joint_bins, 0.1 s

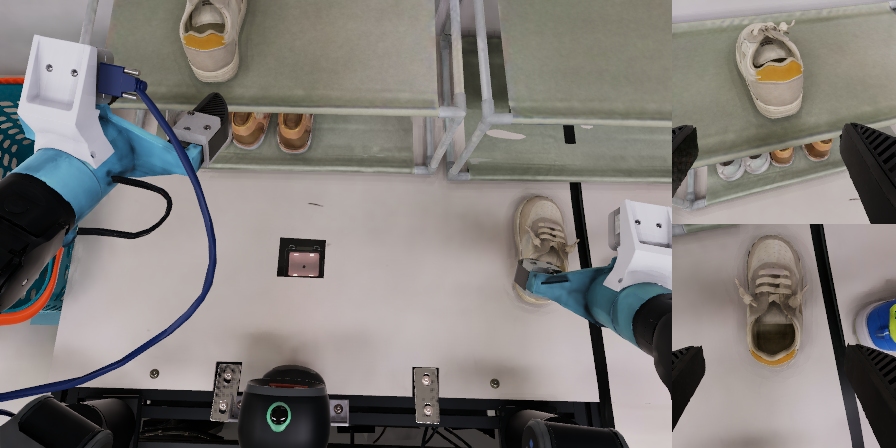R joints -6 50 -36 -1 56 5, 198 -313 278, 41 -6 -91, -15 -99 0, 96. L joints -28 64 -54 20 28 -25, 350 166 416, 83 -22 -51, -24 -97 3, 95. Camera 88 -18 846, 29 0 -96, 3 -100 0

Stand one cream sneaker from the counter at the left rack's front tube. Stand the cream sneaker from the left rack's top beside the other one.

128 128 128 128 128 128 254 124 141 106 133 145 119 255
